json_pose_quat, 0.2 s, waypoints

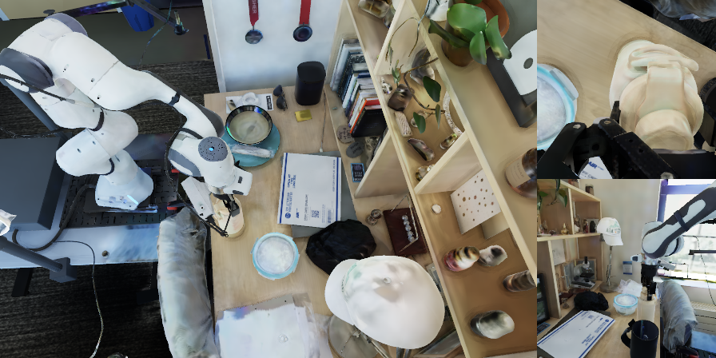R 380 -179 219, 0 0 -100, -45 89 0, 68. Camera 474 -630 1266, 4 45 -89, 100 -9 0
{"arm": {"position": [0.380, -0.179, 0.219], "rotation": [0.001, -0.234, 0.972, 0.002], "gripper": 0.068}}

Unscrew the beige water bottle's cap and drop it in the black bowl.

{"arm": {"position": [0.380, -0.179, 0.220], "rotation": [0.000, -0.395, 0.919, 0.002], "gripper": 0.028}}
